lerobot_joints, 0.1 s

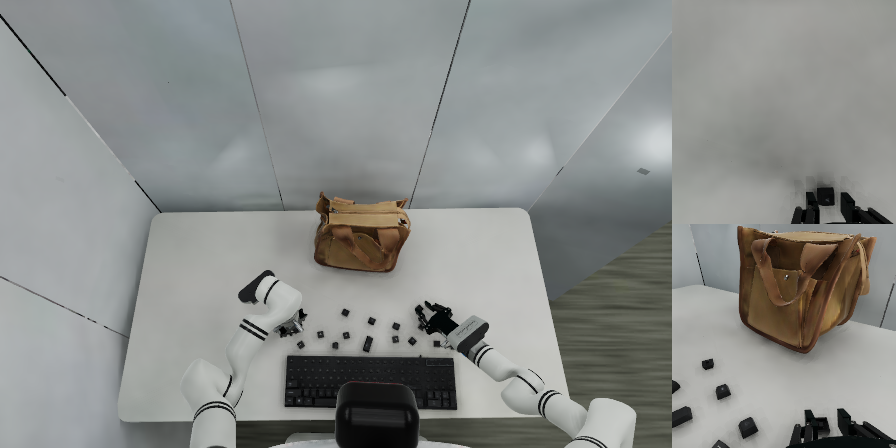R joints 17 87 -156 -64 -135 24 -173, 395 -169 34, 67 55 -50, 64 -77 1, 27. L joints -40 -112 100 71 149 94 109, 340 185 33, 1 -2 -100, 68 -73 2, 27. Camera 67 53 1246, 43 2 -90, 2 -100 -1
{"right_j1.pos": 17.2, "right_j2.pos": 87.5, "right_j3.pos": -156.0, "right_j4.pos": -63.8, "right_j5.pos": -134.8, "right_j6.pos": 24.1, "right_j7.pos": -173.4, "right_grip.pos": 44, "left_j1.pos": -39.8, "left_j2.pos": -112.4, "left_j3.pos": 99.7, "left_j4.pos": 70.9, "left_j5.pos": 148.5, "left_j6.pos": 94.4, "left_j7.pos": 108.6, "left_grip.pos": 44}

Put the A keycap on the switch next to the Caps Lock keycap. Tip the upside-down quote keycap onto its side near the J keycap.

{"right_j1.pos": 17.2, "right_j2.pos": 87.6, "right_j3.pos": -156.0, "right_j4.pos": -63.8, "right_j5.pos": -134.9, "right_j6.pos": 24.2, "right_j7.pos": -173.4, "right_grip.pos": 45, "left_j1.pos": -42.4, "left_j2.pos": -113.4, "left_j3.pos": 99.2, "left_j4.pos": 66.7, "left_j5.pos": 149.2, "left_j6.pos": 94.3, "left_j7.pos": 106.3, "left_grip.pos": 46}
